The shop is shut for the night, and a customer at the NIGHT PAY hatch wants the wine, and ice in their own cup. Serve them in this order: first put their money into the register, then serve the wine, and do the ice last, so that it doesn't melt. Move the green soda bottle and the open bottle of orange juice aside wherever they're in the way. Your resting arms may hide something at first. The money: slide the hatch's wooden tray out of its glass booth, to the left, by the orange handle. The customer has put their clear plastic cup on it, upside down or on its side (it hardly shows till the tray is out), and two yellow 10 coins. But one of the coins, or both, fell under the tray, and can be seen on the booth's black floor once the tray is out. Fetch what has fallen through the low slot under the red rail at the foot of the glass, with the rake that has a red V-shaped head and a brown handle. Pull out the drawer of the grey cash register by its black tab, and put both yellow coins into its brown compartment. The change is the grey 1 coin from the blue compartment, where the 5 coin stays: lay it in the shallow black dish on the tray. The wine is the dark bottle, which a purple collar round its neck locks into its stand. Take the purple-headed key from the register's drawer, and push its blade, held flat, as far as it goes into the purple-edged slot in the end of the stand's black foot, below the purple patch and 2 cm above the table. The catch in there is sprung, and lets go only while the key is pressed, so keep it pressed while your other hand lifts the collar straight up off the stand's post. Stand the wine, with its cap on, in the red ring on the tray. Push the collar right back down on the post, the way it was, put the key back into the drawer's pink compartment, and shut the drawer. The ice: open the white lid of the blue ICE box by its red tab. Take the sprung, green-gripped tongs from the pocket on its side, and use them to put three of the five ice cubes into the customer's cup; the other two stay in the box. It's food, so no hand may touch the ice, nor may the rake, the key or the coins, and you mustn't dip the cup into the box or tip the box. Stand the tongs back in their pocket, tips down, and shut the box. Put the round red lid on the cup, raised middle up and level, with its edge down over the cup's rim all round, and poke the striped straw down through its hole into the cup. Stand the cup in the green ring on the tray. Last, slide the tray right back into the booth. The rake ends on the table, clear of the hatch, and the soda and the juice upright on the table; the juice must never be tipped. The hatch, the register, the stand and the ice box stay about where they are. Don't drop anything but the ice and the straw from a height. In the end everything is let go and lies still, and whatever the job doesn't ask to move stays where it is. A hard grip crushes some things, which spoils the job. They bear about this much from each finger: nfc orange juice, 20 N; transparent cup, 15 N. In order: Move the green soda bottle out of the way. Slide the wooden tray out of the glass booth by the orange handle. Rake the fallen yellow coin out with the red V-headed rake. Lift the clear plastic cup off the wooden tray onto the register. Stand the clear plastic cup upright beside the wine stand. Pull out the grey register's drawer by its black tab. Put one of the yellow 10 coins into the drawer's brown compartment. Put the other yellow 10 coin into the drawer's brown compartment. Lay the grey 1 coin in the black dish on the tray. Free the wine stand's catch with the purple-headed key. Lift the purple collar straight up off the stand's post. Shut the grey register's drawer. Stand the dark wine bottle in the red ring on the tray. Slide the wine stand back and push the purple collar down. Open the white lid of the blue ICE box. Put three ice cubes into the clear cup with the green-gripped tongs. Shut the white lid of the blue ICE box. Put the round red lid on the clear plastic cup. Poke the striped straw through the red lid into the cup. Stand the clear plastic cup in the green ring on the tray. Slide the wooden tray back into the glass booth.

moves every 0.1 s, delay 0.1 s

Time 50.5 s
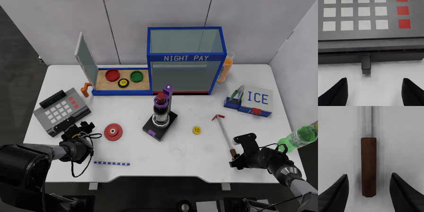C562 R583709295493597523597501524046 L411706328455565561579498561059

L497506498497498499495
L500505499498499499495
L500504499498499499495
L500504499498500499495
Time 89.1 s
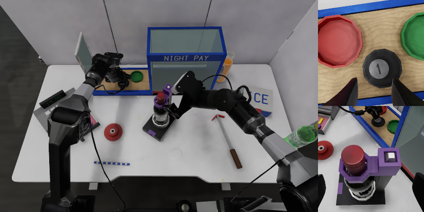C562 R514657338438565544558501582099 L454701383501595531600502491037

L467504437499470504500
L466504437502470504500
L465503435505471502500
L465503434508472501500
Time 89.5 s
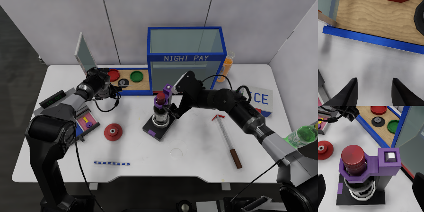C562 R514657338438565544558501582099 L441702361485595526596508526037

L466504436509473500500
L466504439510474498500
L472503450509478497500
L477502460508483497500
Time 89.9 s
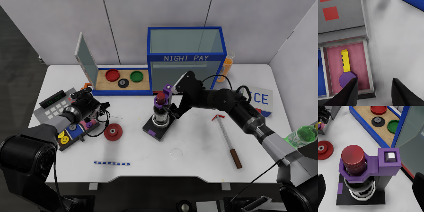C562 R514657338438565544558501582099 L430703340476593529584505554037

L486501477505490498500
L493501489502495499500
L497501496
L498501497
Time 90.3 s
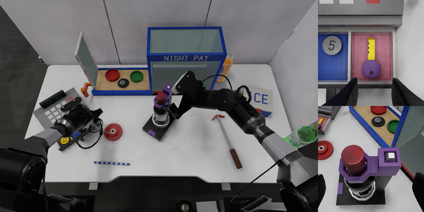C562 R514657338438565544558501582099 L426703333475592531577499564037

L498501496
L498501496
L499500497
hold
hold
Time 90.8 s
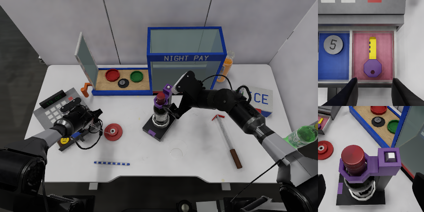C562 R514657338438565544558501582099 L426703332475592531577499564037

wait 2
L495511503
L491522507
L490529510
L492531510
L494527509
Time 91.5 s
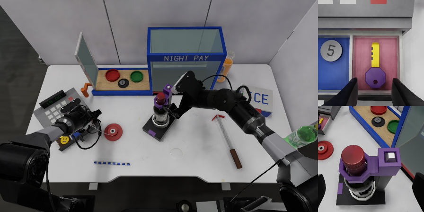C562 R514657338438565544558501582099 L423708334474591531577499564037

L496523507
L498515504
L499508502
L500505500
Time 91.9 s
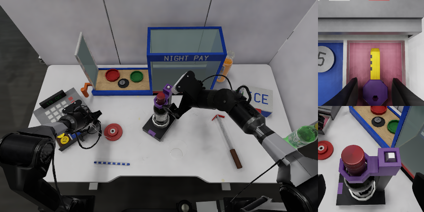C562 R514657338438565544558501582099 L421714336475591532577499564037

L500504500
L500504500
L501504500
L501503500
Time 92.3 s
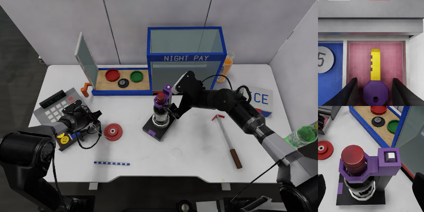C562 R514657338438565544558501582099 L421715336475591531577499564037

hold
L501500501500500501480
L500500501501500501480
L500499501501500500490
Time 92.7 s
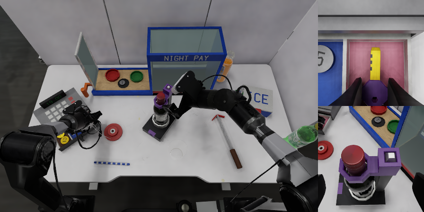C562 R514657338438565544558501582099 L421715336474592531577500564027

L500499501500500500491
L500500500500500500491
hold
L501484500
L501469499
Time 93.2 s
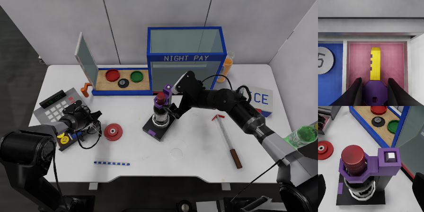C562 R514657338438565544558501582099 L421715337474591532577499564027

L518459492500511500490
L535458483500521501490
L554470474500533501490
L564482466499539501490
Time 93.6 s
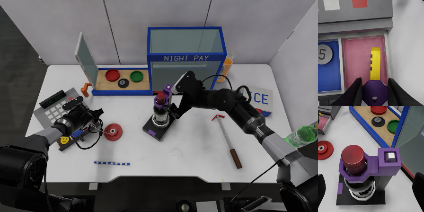C562 R514657338438565544558501582099 L428703334480591536585498553027

L568494463499542501490
L569500463499542501490
L570509464500543500490
L570516465501543499490
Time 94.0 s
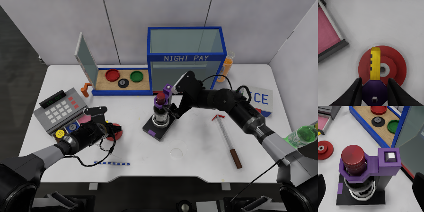C562 R514657338438565544558501582099 L450701322496592540600501508027

L569523466501543499490
L569528467501543500490
L560526478500535500490
L551521489500528500490
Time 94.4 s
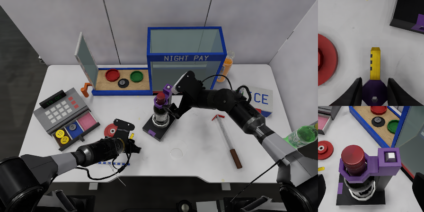C562 R514657338438565544558501582099 L473709311516592537592500461027

L537512505501516499490
L528505516502508499490
L517501514501502498490
L509500508
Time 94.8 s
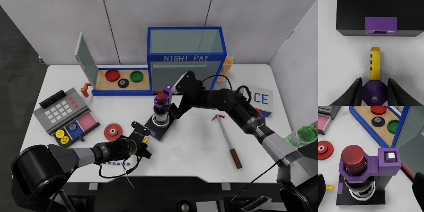C562 R514657338438565544558501582099 L484714311522592534583501445027

L503499503
L502499502
L502499502
L502499502
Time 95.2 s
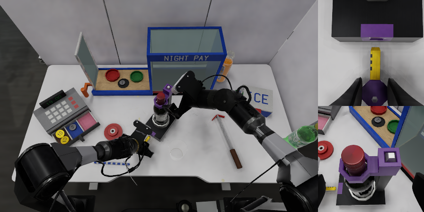C562 R514657338438565544558501582099 L486714312522592533583500444027

L502499502
L502499501
hold
hold
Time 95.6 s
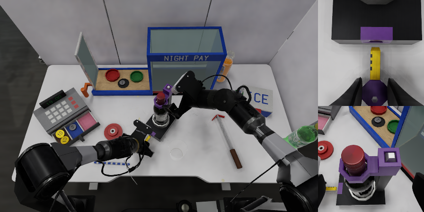C562 R514657338438565544558501582099 L486714312523591534583500444027

hold
L501500500
L501499501500499500490
L503499504
L505499508
L506500510
L505501511
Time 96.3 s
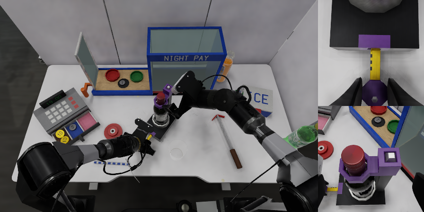C562 R514657338438565544558501582099 L488714314524591534583499445027

L503500508
L501499503
hold
hold
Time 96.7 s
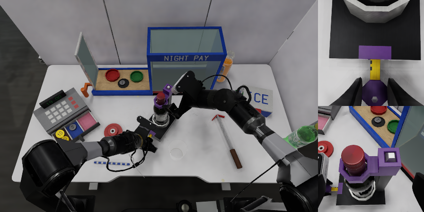C562 R514657338438565544558501582099 L489714316523591534584499445027

hold
hold
R493507503
R486515507
R481520511
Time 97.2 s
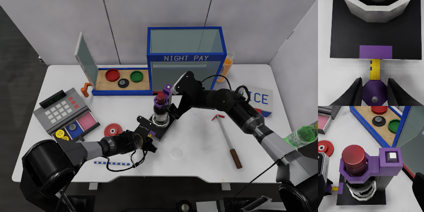C562 R513659338438565543557501582099 L489714316523591534584499445027

R481520514
R482517515
R484515515
R490509510
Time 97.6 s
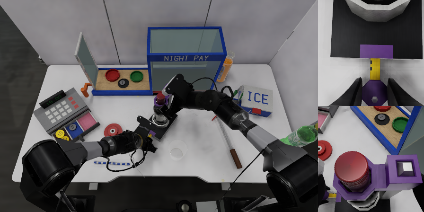C562 R507666341438566542557502582099 L489714316523591534584500445027

R495503506
R499498504
R500497503
R500497503
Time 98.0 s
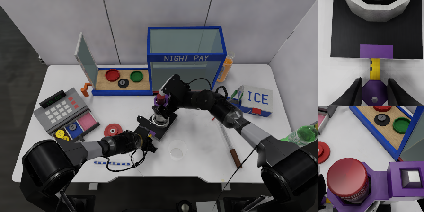C562 R505668343438566542557502582099 L489714316523591534584500445027

R500498503
R500498502
hold
R500499501501500501482
R500499500501500501482
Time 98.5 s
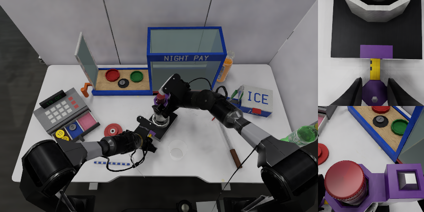C562 R505668343438565543558501582095 L489714316523591534584500445027

R500500500500500500491
R500501499500500500494
R500501499500500500494
R501501500500500500494
R501501500500500500504 L503500505
R500501499 L505500509
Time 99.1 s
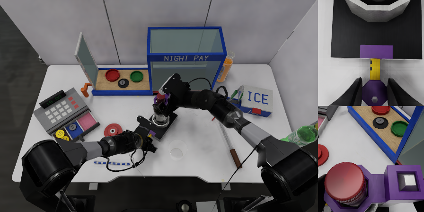C562 R505668344437564544558501582088 L489714316523591534584500445027

L508500512
L510500514
L508500510
L505500507
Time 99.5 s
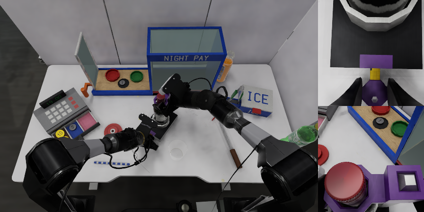C562 R505668344437564544558501582088 L490714319522592533584500445027

L504500505
L504500505
L504500505
L504500505
L504500505
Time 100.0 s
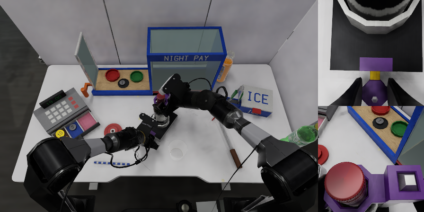C562 R505668344437564544558501582088 L491714319521592533584500445027

L504500505
L504499504
L503499504
L503499504
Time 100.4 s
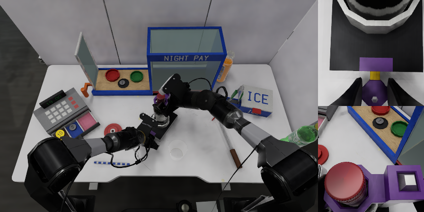C562 R505668344437564544558501582088 L491714319521592533583500445027

L504499504
L504499504
L503499504
L503499504
L504499504
R501491500 L503499504
R501481500 L503499504
R500473499 L504499504
R500465499 L504499504
R500457499 L503499504
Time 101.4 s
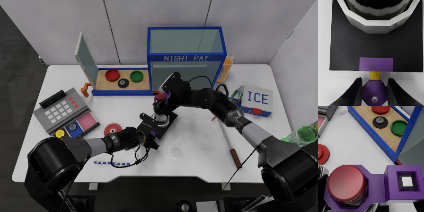C562 R505665344438566543558502581088 L491714319521592533583500445027

R500453499 L503499504
R505456496 L503499504
R510460493 L503499504
R522473486 L503499504
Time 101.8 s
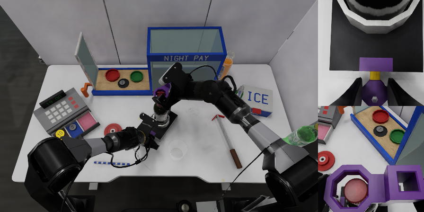C562 R505653342437565542557502582088 L491714319521592533583500445027

R532484481 L503499504
R543494477 L504499504
R547500474 L503499504
R549502471 L503499504
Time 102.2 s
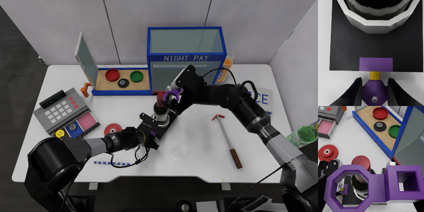C562 R515649335437565543558502582088 L491714319521592533583500445027

R550503469501499500500 L503499504
R544502473 L503499504
R537501476 L503499504
R522499486 L503499504
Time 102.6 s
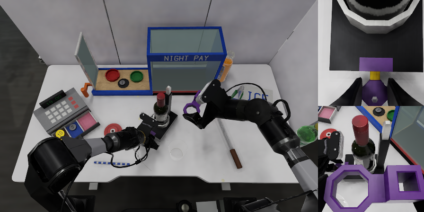C562 R531651325438566542557502582088 L491714319521592533583501445027

R510497494 L504499504
R503495499 L503499504
R502495500 L503499504
R502495500 L503499504
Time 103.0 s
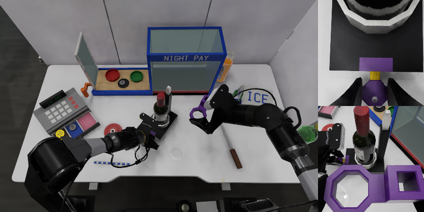C562 R535652322437565542557502582088 L491714319521592533583501445027

R502495501 L503499504
R501496501 L503499504
R500497501 L503499504
R500497501 L503499504
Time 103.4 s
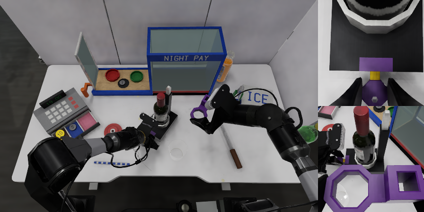C562 R535651322437565542557502582088 L491714319521592533583501445027

R500497501 L503499504
R500497501 L503499504
R500498501 L503499504
L503499504
L503499504
L503499504
L500499499
L496499493
L492499488
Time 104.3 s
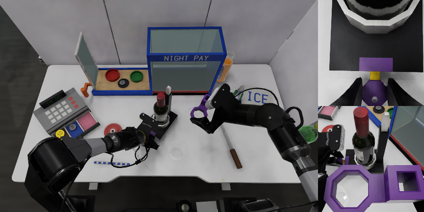C562 R535651322437565543557501582088 L491714319521592533583500445027

L489500484
L487500481
L486500479
L482500475
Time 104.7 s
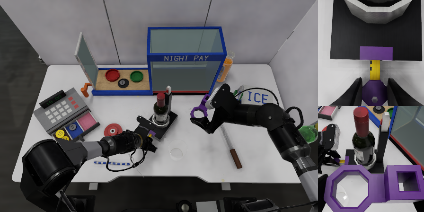C562 R535651322437565543557501582088 L489714316524591534584499445027

L479500472
L479487474
L480474476499499503490
L466470491498488503490
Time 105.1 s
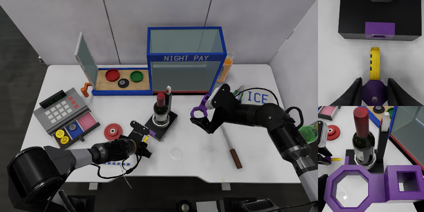C562 R535651322437565543557501582088 L484710311524590536584498446027

L449474502496477503490
L434481514495467503490
L426486520495462503490
L425492522495459502490
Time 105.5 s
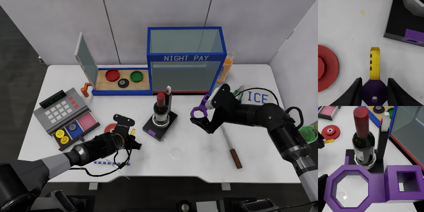C562 R535651322437565543557501582088 L469700315514591540595498470027

L427495524496458501490
L428503524497458501490
L428510524498458502490
L430520523498459502490
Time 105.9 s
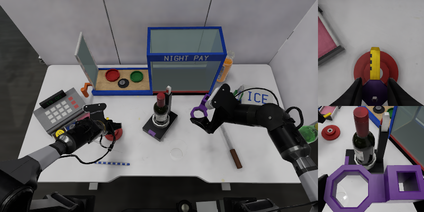C562 R535651322437565543557501582088 L446698327496591541598496519027

L432524522498460503490
L444521517498467502490
L455517513498474502490
L473511503497485502490
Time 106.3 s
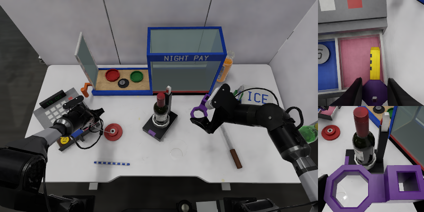C562 R535651322437565543557501582088 L426704337479591535581496558027

L487507496497493502490
L495505492497498502490
L497504492497500502490
L498505491497500502490
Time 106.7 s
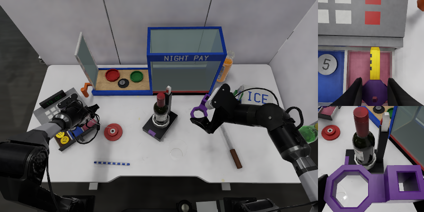C562 R535651322437565543557501582088 L421705339476591534575495565027

L498505491496500502490
L498504492497500502490
L499504492497500502490
L500503495
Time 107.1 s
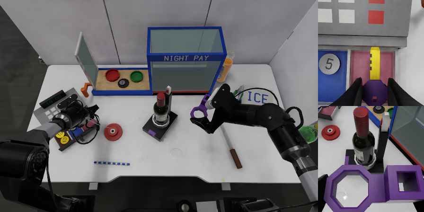C562 R535651322437565543557501582088 L421705338475591533575497566027

L501502497
hold
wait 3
L500509499
L500519499499501500490
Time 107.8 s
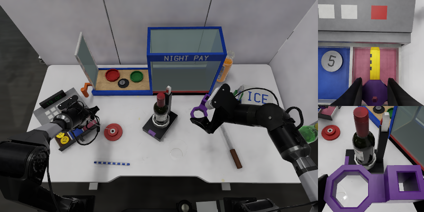C562 R535651322437565543557501582088 L421706337474591531575499566027

L500524500
L502523502
L502514503
L502506504
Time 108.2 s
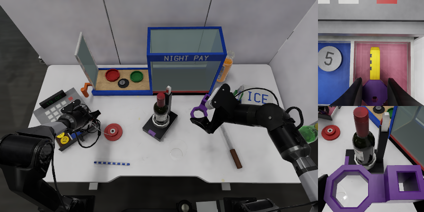C562 R535651322437565543557501582088 L420714335472592529576502565027

L502501503
L501499503
L501499503502500499514
L501499503502500499513
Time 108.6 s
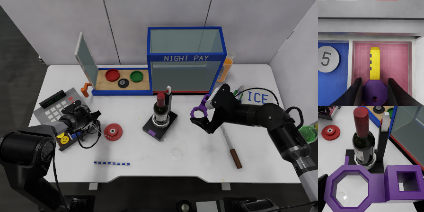C562 R535651322437565543557501582088 L420715336473592529576502565029

L501500502501500499508
hold
hold
hold
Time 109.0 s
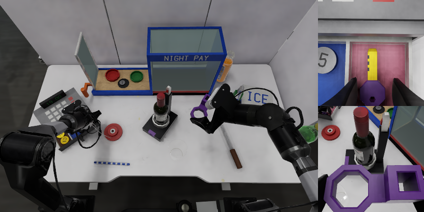C562 R535651322437565543557501582088 L421715336473591531576500565038

L503485500500501499500
L505471500501501498500
L529470500504507489500
L550476501506512482500
L563487500507515478500
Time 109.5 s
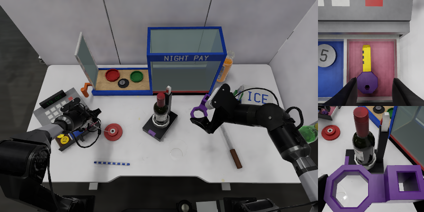C562 R535651322437565543557501582088 L425708336481592533578494562038

L566494500507516477500
L560486507516513480500
L556475515526510482500
L541468517528504487500
